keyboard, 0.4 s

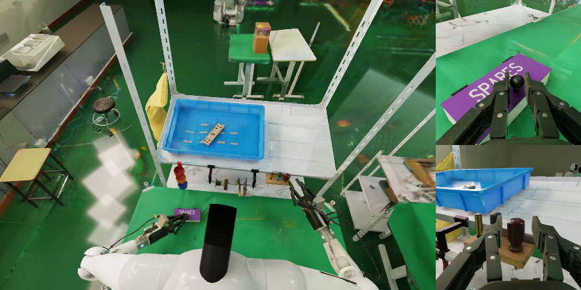R 405 957 578, -38 -14 92, 93 -4 38, 37. L -149 1226 504, 75 26 60, 64 -7 -76, 18. Camera 1281, 2 76 65, 100 -3 0

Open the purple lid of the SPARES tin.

L> r6 w3 k6 x18
